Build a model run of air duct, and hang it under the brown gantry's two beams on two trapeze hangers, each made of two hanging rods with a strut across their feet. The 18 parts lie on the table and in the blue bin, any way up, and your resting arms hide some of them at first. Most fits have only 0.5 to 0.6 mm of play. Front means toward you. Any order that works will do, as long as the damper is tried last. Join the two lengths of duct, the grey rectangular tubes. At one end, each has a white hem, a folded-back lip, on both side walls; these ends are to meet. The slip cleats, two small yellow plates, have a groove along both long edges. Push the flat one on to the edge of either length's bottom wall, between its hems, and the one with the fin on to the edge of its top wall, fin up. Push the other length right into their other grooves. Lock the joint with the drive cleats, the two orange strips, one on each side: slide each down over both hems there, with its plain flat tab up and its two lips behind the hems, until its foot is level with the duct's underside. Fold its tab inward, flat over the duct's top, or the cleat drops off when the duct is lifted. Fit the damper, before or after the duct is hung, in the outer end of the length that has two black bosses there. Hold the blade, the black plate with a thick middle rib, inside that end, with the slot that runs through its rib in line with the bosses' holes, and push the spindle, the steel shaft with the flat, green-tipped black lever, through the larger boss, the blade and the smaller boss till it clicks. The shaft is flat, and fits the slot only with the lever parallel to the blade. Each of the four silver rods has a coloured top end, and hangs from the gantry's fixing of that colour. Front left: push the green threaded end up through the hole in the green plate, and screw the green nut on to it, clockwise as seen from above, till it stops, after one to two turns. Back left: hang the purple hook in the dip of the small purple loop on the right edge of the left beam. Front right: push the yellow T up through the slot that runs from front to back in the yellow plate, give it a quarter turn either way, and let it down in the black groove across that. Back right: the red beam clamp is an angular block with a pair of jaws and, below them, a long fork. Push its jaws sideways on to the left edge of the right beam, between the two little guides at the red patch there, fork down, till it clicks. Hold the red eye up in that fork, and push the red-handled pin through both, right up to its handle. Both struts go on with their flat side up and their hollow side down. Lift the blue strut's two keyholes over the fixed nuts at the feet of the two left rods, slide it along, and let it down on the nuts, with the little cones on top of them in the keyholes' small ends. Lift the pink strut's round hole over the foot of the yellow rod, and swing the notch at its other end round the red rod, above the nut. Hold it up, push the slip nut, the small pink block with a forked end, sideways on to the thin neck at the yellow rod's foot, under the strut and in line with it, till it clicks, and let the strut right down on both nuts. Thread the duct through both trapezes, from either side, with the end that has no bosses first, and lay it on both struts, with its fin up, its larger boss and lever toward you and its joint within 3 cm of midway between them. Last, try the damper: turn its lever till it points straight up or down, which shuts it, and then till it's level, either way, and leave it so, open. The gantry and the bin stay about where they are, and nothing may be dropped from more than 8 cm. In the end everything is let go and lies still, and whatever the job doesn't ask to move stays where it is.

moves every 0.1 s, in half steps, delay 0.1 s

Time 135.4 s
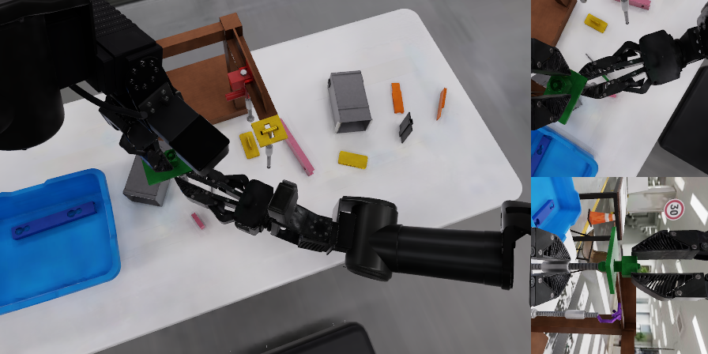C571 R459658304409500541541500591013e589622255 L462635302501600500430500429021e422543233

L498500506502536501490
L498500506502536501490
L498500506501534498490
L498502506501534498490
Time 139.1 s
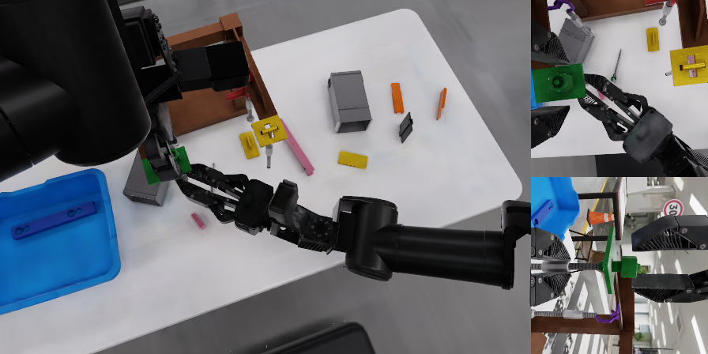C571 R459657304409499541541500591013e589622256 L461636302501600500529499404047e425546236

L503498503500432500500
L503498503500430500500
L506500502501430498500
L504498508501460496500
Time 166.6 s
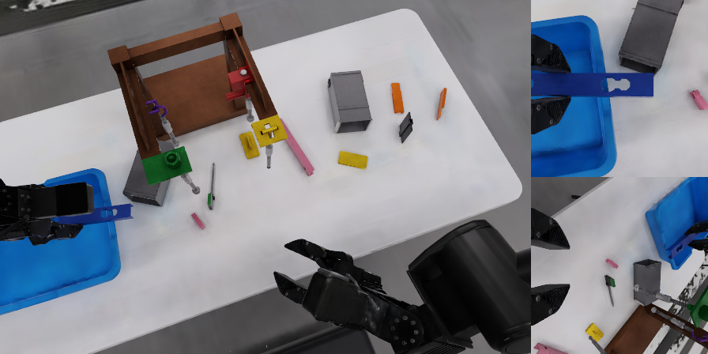C571 R504663267442569543539478589041e620598258 L408678290506598518512518402027e396572204

L559496494501512496490
L573496495502516494490
L547498499501512496490
L547498499501512496490e502510501
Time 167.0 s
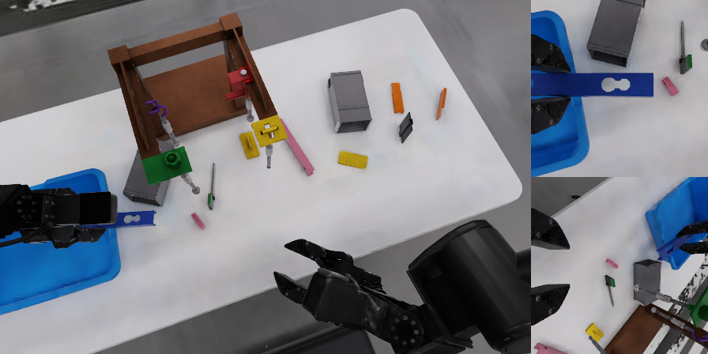C571 R504663267442569543539478589041e620598258 L419677288511598518504518402027e396572204

L561498495501514496490e502512501
L576498491500516494490
L548498495499510496490
L548498495501510496490
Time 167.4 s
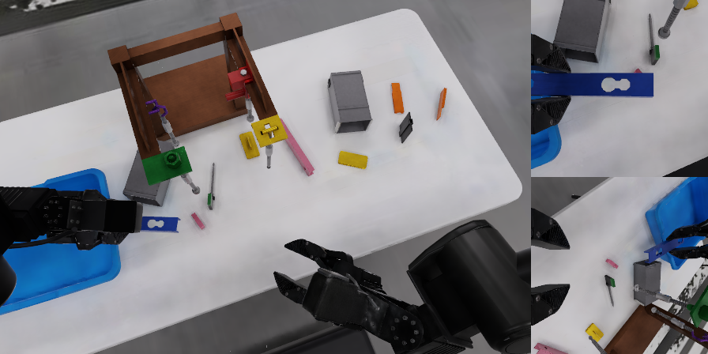C571 R504663267442569543539478589041e620598258 L431677287516597517495518402027e396574205

L561500493501514496490
L576500491500518494490
L548500495501510496490
L548498495501510496490
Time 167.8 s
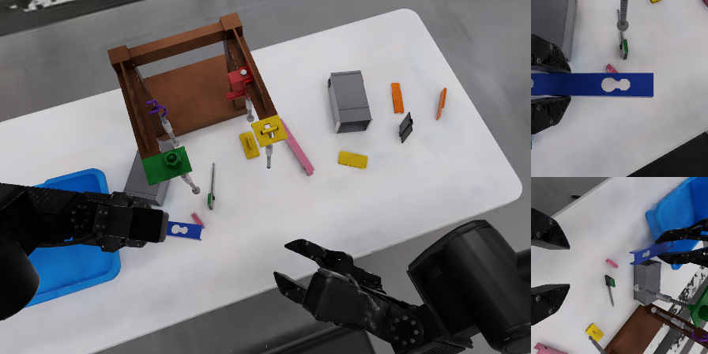C571 R504663267442569543539478589041e620598258 L443677285520597515487518403027e397574207

L563498495501514496490
L576498493502516494490
L548498495501510496490e508514509
L546500496499510496490e508516509
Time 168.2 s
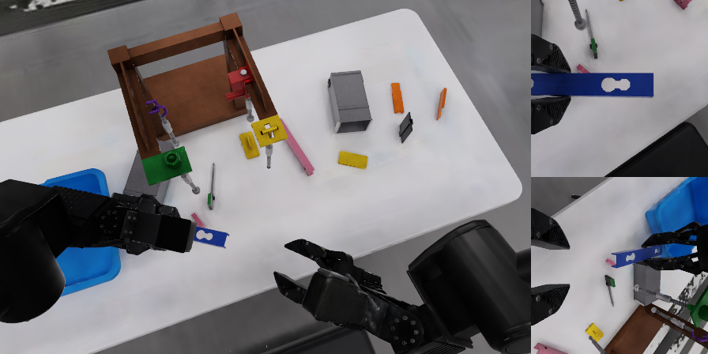C571 R504663267442569543539478589041e620598258 L454677284524596514478519404027e399575210

L563500493500514494490
L576498491502516494490
L548498495501510496490
L541498497501510496490
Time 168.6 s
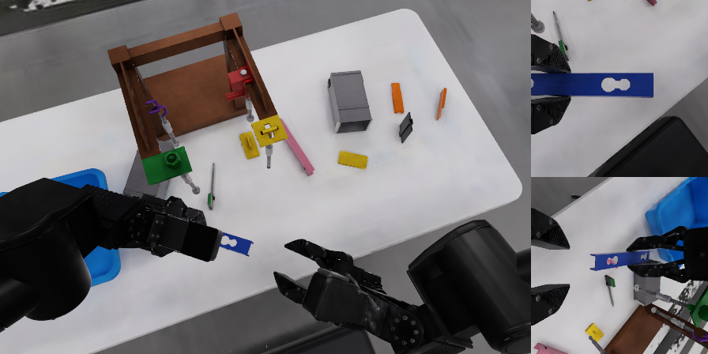C571 R504663267442569543539478589041e620598258 L466677282529595512471520407027e401578213

L543500497501510496490
L546498496501510496490
L537498497501508498490
L530498499501506498490
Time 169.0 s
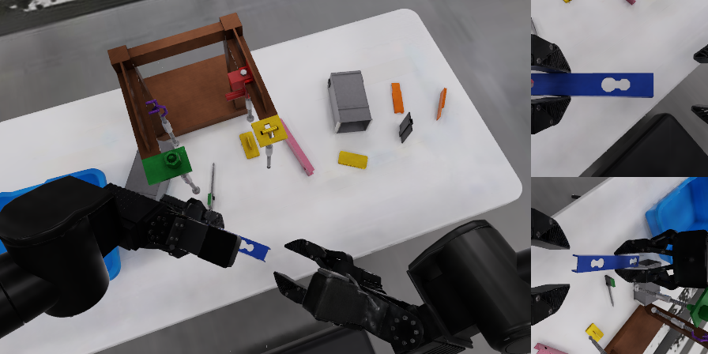C571 R504663267442569543539478589041e620598258 L474677281531594510465521409027e404579216

L523500499
L517500499501504498490
L517498499
L516498501501504498490
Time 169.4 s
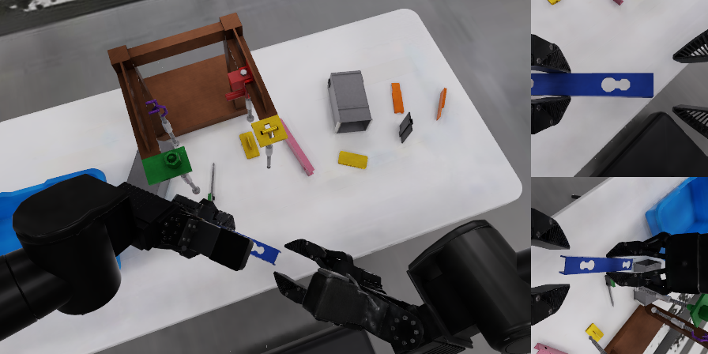C571 R504663267442569543539478589041e620598258 L479676281532594509462521410027e405579218

L516500501
L516500501501502498490
L510500501
L504498501
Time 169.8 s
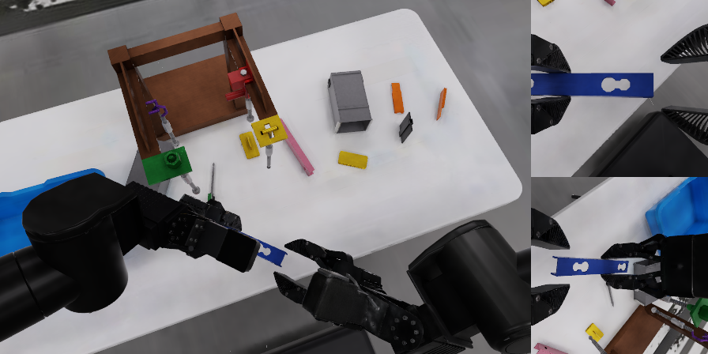C571 R504663267442569543539478589041e620598258 L481676281534594508461522411027e406580219

hold
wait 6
R497504503
R491510508
R482524515
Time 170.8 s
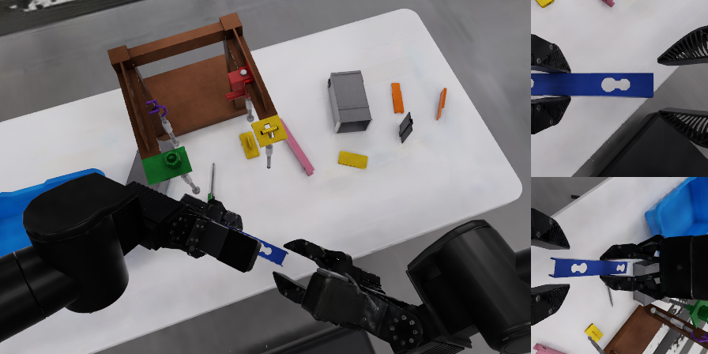C571 R504663268442569543539478589041e619598258 L482676281534594508461522411027e406580219

R479532520
R487524513497500501500
R490520511
R489522513
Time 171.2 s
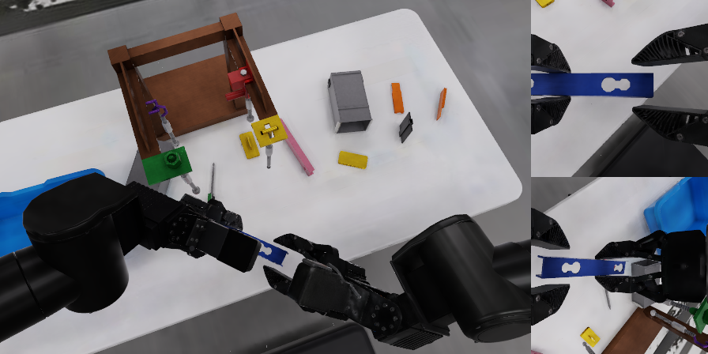C571 R500667271441569542539478589041e616601259 L482676281534594508461522411027e406580219

R488520511
R494514504
R494512504
R492512504
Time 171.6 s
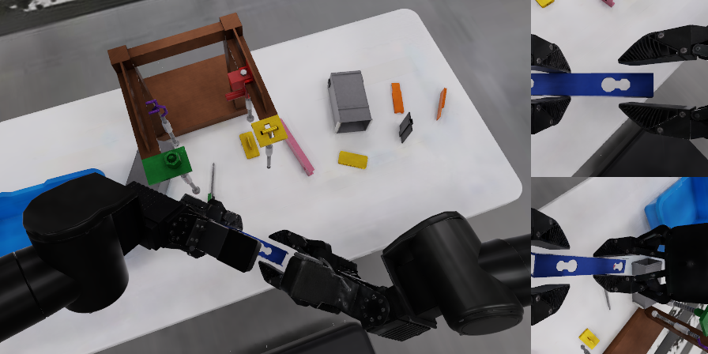C571 R498670273441569542539478589041e614602260 L482676281534594508461522411027e406580219

R492512506
R494510504
R496510505
R494512504
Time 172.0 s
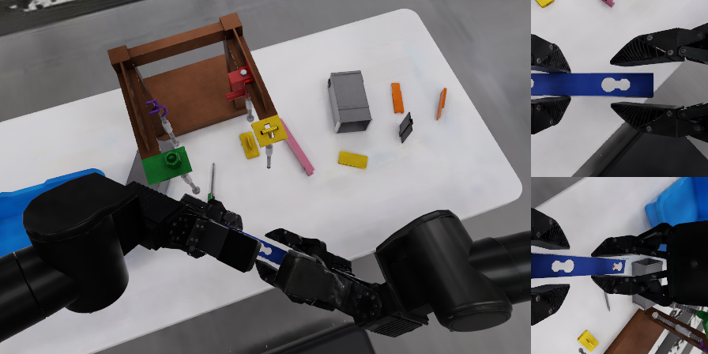C571 R496672274441569542539478589041e613604260 L482676281534594508461522411027e406580219

R495510503
R500506500498500499460
R500504500498500499460
R501502503500502500471
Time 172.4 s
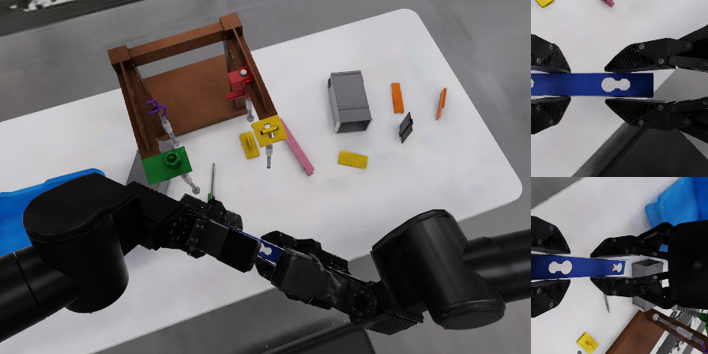C571 R495673274441569542539479590029e612604260 L482676281534594508461522411027e406580219

R501502503500502500474
R502504501500500500474
R502502501501500498474
hold
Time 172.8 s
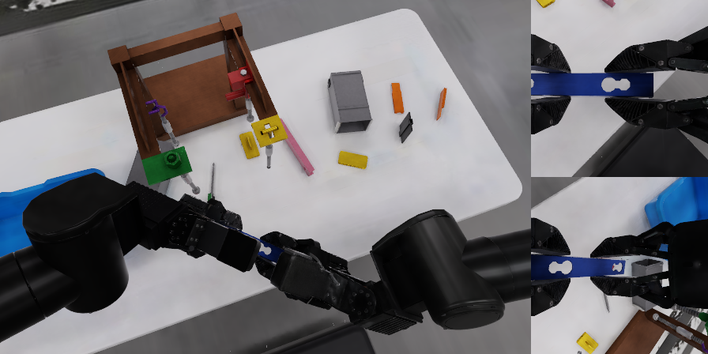C571 R495673274441569542539479589028e612604260 L482676281534594509461522411027e406580219

hold
hold
hold
L500500500500502500514
L500500500500502500511
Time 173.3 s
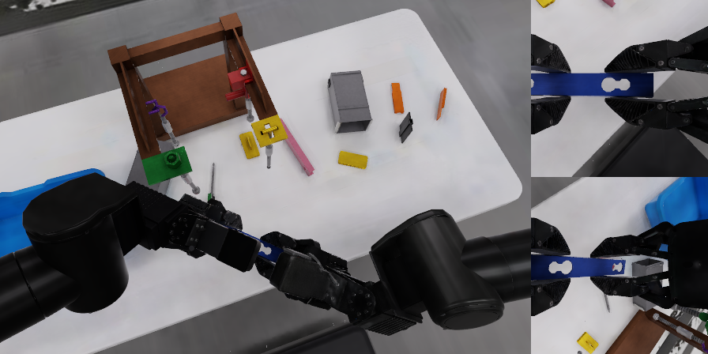C571 R495673274442569542539479589028e611604260 L482676281534594509461522411027e406580219

L500500500500500500509
hold
hold
hold
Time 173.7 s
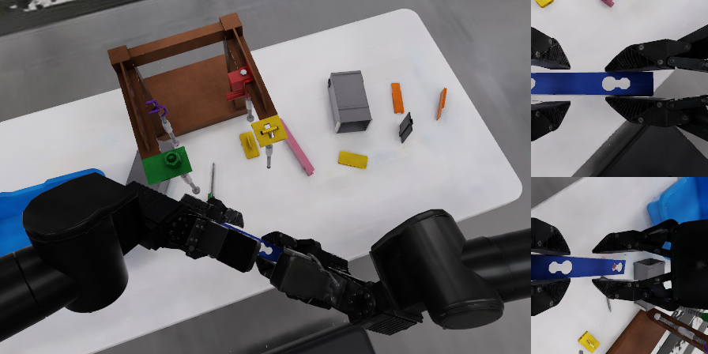C571 R496673274442570542539478589028e611604260 L482676281534594508460522411037e406579219

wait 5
L496490499
L492480499
L484462499
L478448497498496499500
L479458501496488494500
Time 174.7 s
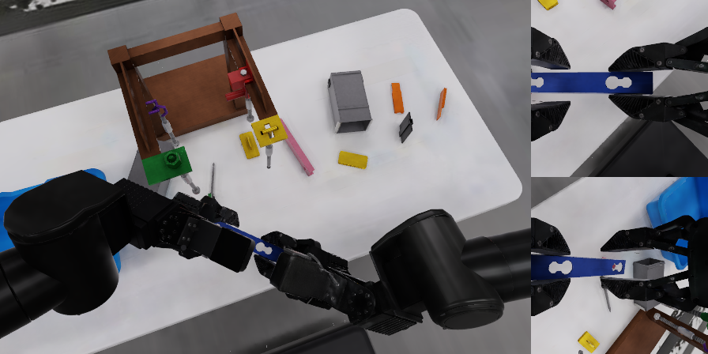C571 R495673274442569542539478589028e611604260 L479671280534594508461522410037e404577217

L480476504491480489500
L480498504487472487500
L479508506485468487500
L482512505486468485500
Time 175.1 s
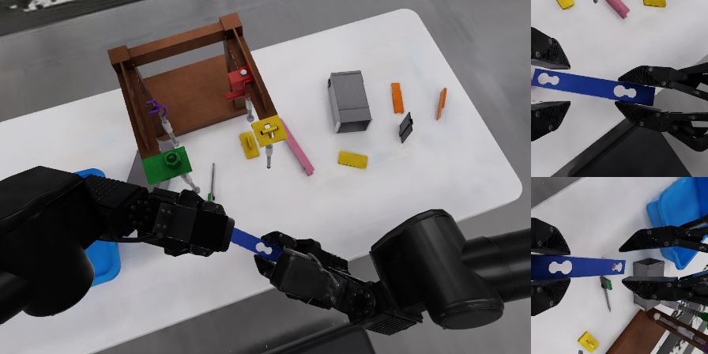C571 R495673274442569542539478589028e611604260 L476667280540591507478517404037e401576213

L479512506486468485500
L480512504484468484500
L481510506486468485500
L479512506486468485500e494524475
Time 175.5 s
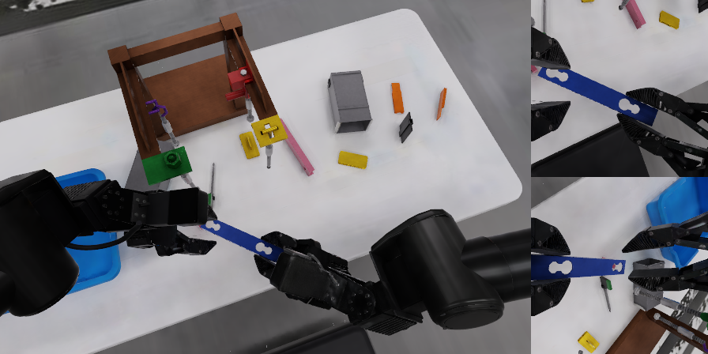C571 R495673274442569542539478589028e611604260 L472669281549587508502507400037e400580209

L480512504486468485500e494526475
L482512503485466482500
L482510505487466483500
R485508499499506502490 L477512505486468485500
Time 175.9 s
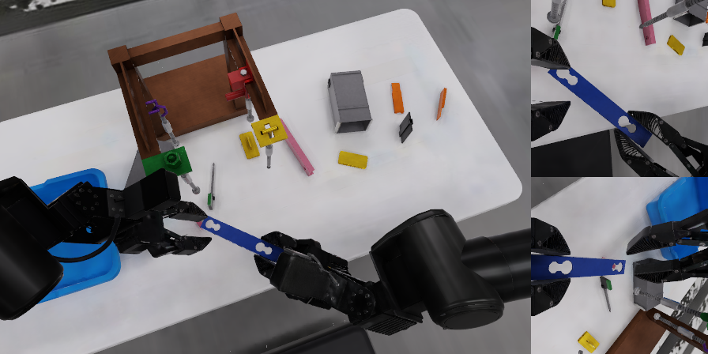C571 R495673274442569542539478589028e611605260 L469671282557581512526495404037e399584205

R471516499499512504490 L480512504484468484500
R452528499496518507490 L479512506485470487500
R441534506495526509490 L480512504487474487500
R454528504496522507490 L486508504490480491500
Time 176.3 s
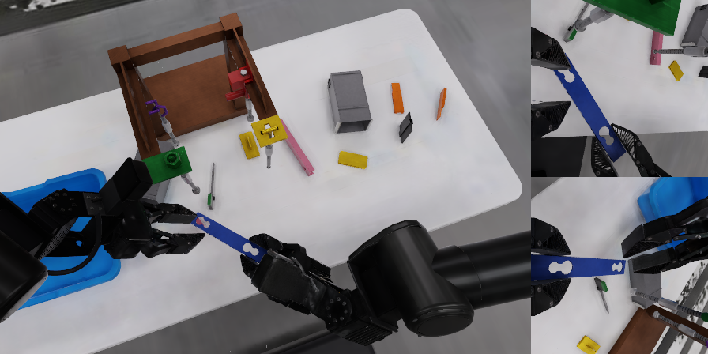C571 R488676275444567548550481585028e604611259 L465673283563576516545481413037e398586202

R462522521498522508490 L481512506490478491500
R459520548498530508490 L477512511488474486500
R471514537498520506490 L479512508490482491500
R473512537498520506490 L476514515490482491500
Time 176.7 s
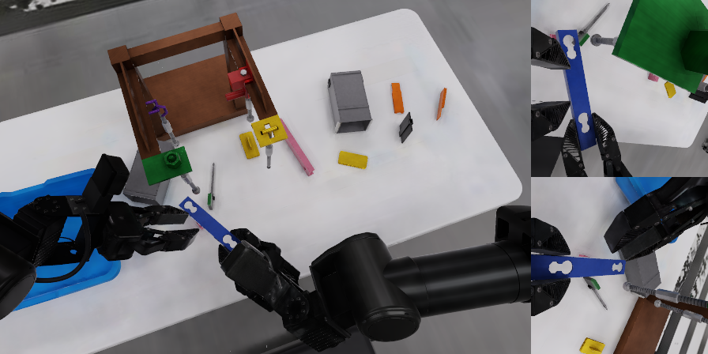C571 R479680280449565556565486575028e593620256 L462674285566572521556471423037e398588200

R466514552498528508490e451534476 L473514525489476484500
R472510539498522508490e461528477 L475514517491482489500
R478512541496522507490 L472516520489482488500
R472514548498524508490 L472514527489480484500
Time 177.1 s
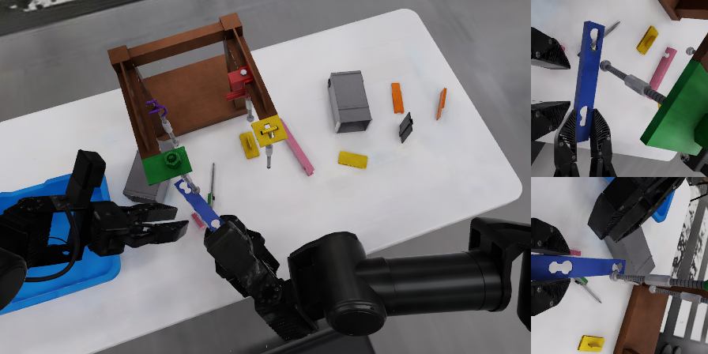C571 R473682288455564562576491564028e585625252 L457677289569567525563460434037e399590201

R472510541498522506490 L467518523489482488500
R481512532497518503490 L474514521493486489500
R484508530499516504490 L479512518493488489500
R487508527499514504490 L480512515494490492500
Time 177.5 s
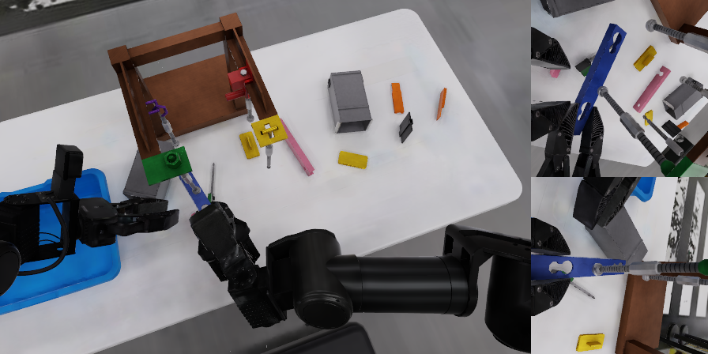C571 R467684295462563567585496552028e577628250 L452679294572563529566450444037e402593204

R489508520499510504490 L485510514496492494500
R492504518499508502490 L488506511496492494500
R493504515499506502490 L491504508496494494500
R493504515499506502490 L492506506495494496500
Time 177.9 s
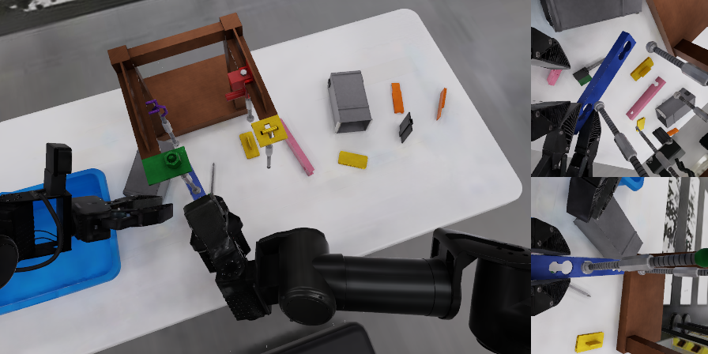C571 R465685299465563569589498546028e572629249 L449681296573560532567445450037e403595206

R493504515499508502490 L491506508497494497500
R491502514499508502490 L491506508497494495500
R494502511 L494506506497496495500
R500502506 L497504503
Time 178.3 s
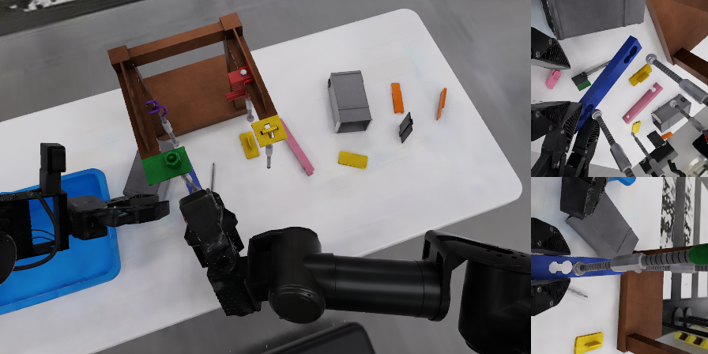C571 R463685301467563571591500542028e569629248 L447682298574559533567442454037e405596207

R501502504
hold
hold
hold
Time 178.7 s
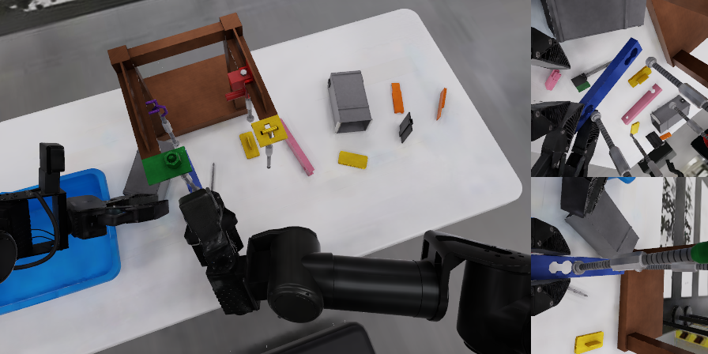C571 R463686302467563571591500542028e568629248 L446682298574559533567442454037e405596208

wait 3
R500500500502500494490
R501500503505498491490
R499500502507496485490
R502502501508496482490
R497500501509496484490
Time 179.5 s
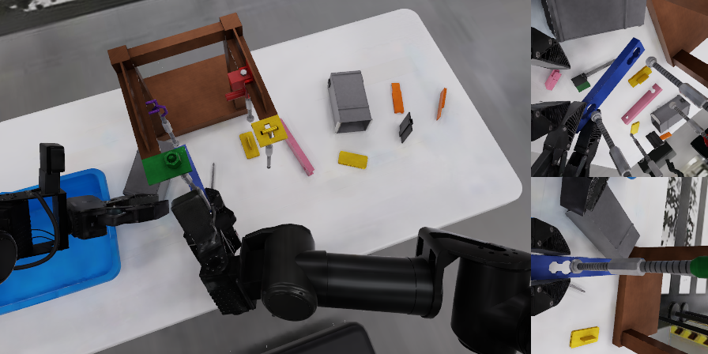C571 R464685303472562573590491543028e566628249 L447682298574559533567442454037e405596208

R499502502506498487490
R501502498502498492490
hold
hold
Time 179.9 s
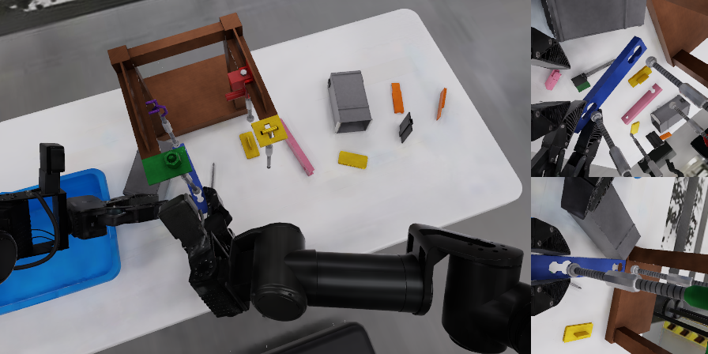C571 R463685303475561575588483544028e563628250 L447682298574559533567442454037e405596208

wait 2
R501502498502498501490
R501504496
R501500496
R499496497
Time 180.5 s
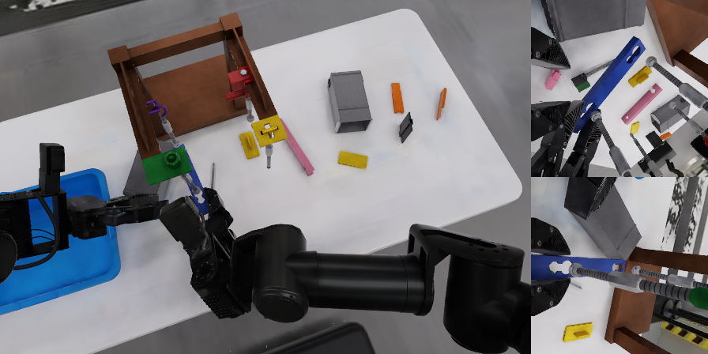C571 R464686303474561575588483544028e564628250 L447682298574559533567442454037e405596208

R500490500
R500486500
R499488502
R499488504
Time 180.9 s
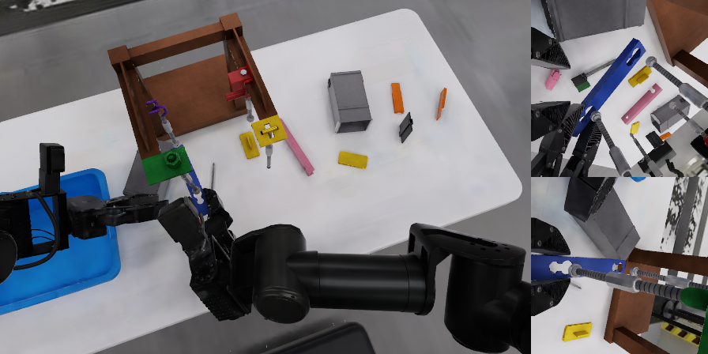C571 R463684302474561575588483544028e564628250 L447682298574559533567442454037e405596208

R501488503
R501488504
R501488503e506492513
R501486503e506492513
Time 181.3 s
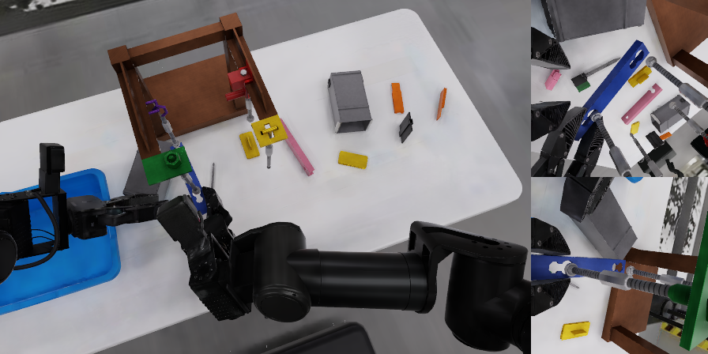C571 R464682302474561575588483544028e564627251 L447682298574559533567442454037e405596208

R497488501
R497490501
R499490502
R499492504
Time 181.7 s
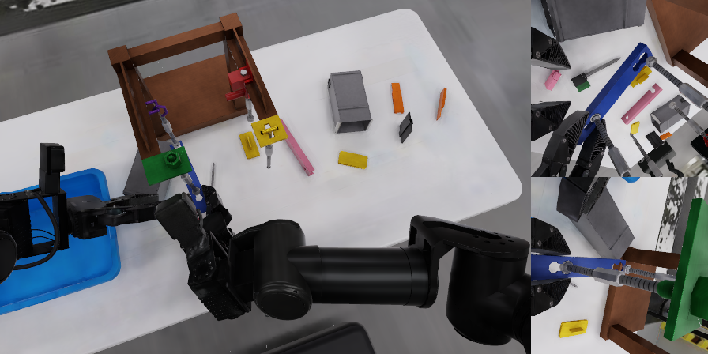C571 R463680302474561575588483544028e564626252 L447682298574559533567442454037e405596208

R501496503
hold
hold
hold
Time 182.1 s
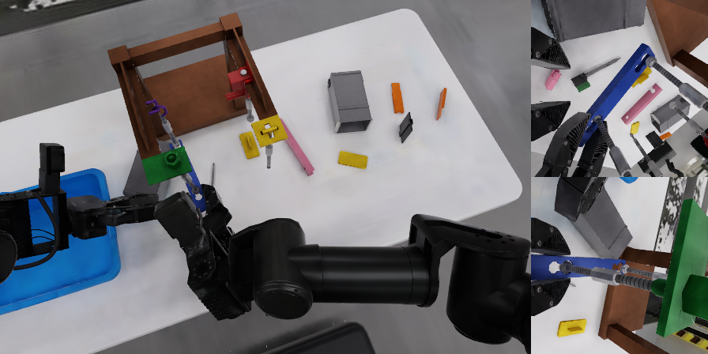C571 R463679302474561575588483544028e564626253 L447682298574559533567442454037e405596208

hold
R499500504
R498500506
R500500506503500499490
hold
R498500499504498501490
R499498497506498502490
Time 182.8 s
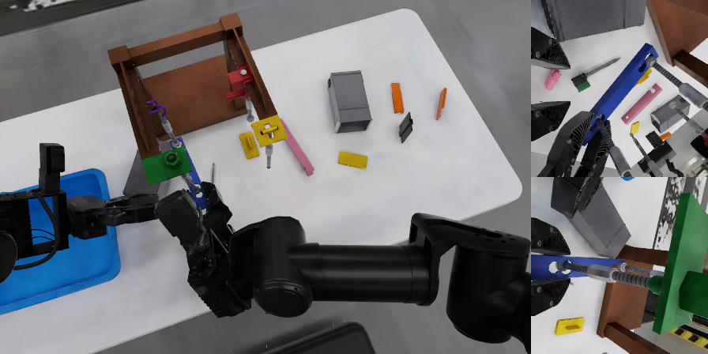C571 R464679304474560576588482544028e564626253 L447682298574559533567442454037e405596208

R499500496506500502490
R499498497507500504490
hold
hold
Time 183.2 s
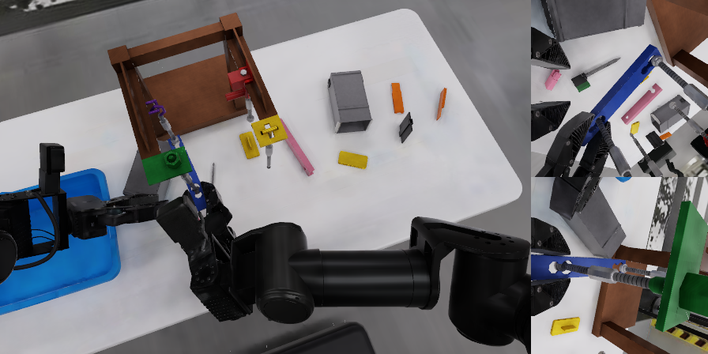C571 R463678303473556578588482544028e565626252 L447682298574559533567442454037e405596208

hold
hold
hold
hold
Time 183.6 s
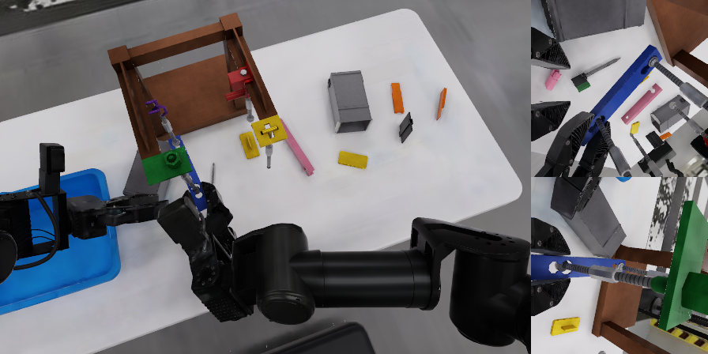C571 R463678303473556578588482544028e565626252 L447682298574559533567442454037e405596208

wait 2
R501502498499500497490
R501502498497500497490
R500502500495500496490
R499500502496500494490
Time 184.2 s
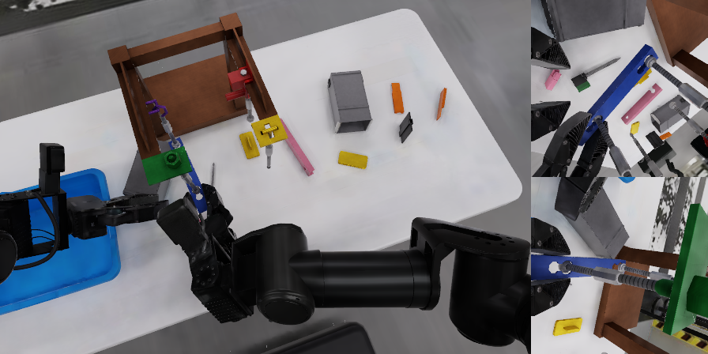C571 R464679303473557577588482544028e565626252 L447682298574559533567442454037e405596208

R498500499496500494490
R500502500496502494490
hold
hold
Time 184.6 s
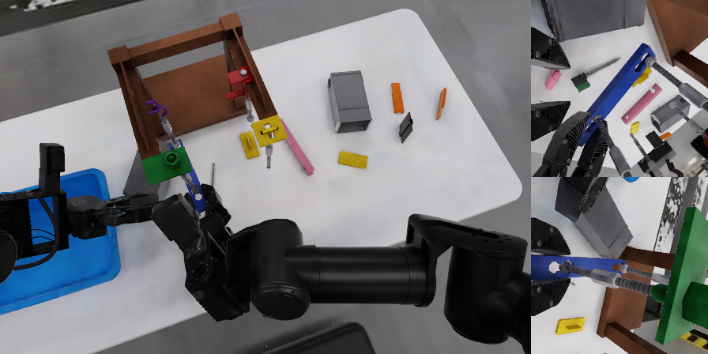C571 R463679302475560576587480544028e563626253 L447682298574559533567442454037e405596208

hold
hold
hold
hold
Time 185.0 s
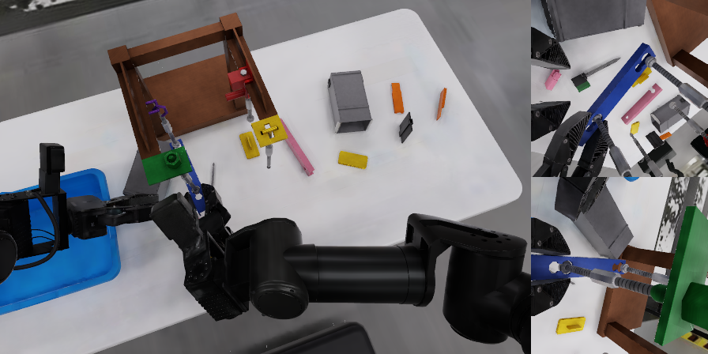C571 R464679303476561576587480544028e563626253 L447682298574559533567442454037e405596208

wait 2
R499500502498498499490
R499498502
R501496503504500501490
R500498500506500502490
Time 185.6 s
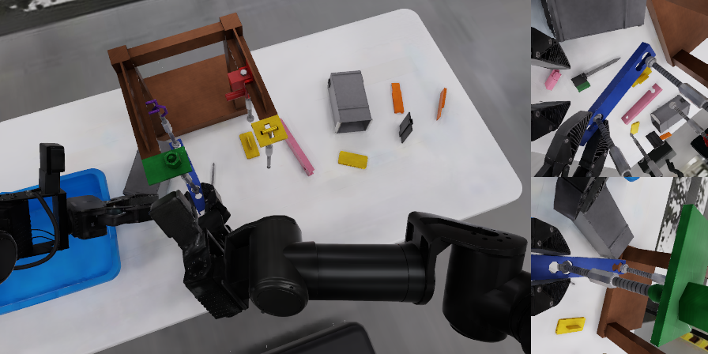C571 R463679303476561576587480544028e563625253 L447682298574559533567442454037e405596208

R501502496503498503490
R501500498505498504490
R501500498506500502490
R499500496
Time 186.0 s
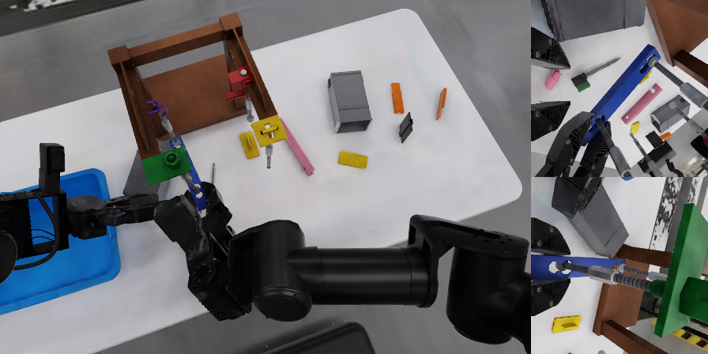C571 R464679303474557578588480544028e564626253 L447682298574559533567442454037e405596208

R498500499
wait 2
R498498499506498502490
R498498499510498503490
R503502497510500503490
